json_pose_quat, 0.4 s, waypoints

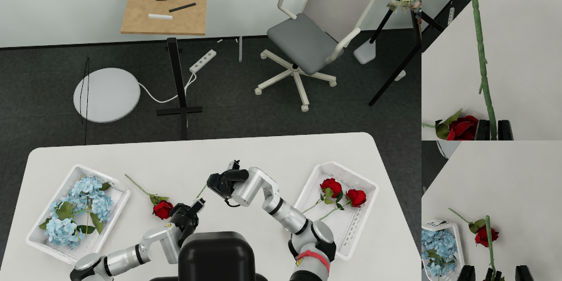R 430 -41 272, 29 45 -85, -42 -74 -53, 36. L 362 68 183, 62 -20 -76, -63 -70 -33, 5. Camera 44 -10 1417, 46 -2 -89, -4 -100 0
{"right": {"position": [0.430, -0.041, 0.272], "rotation": [0.264, -0.928, 0.250, -0.087], "gripper": 0.036}, "left": {"position": [0.362, 0.068, 0.183], "rotation": [0.038, -0.854, 0.387, -0.346], "gripper": 0.005}}

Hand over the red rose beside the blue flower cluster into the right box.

{"right": {"position": [0.452, -0.006, 0.220], "rotation": [0.265, -0.929, 0.243, -0.089]}, "left": {"gripper": 0.000}}
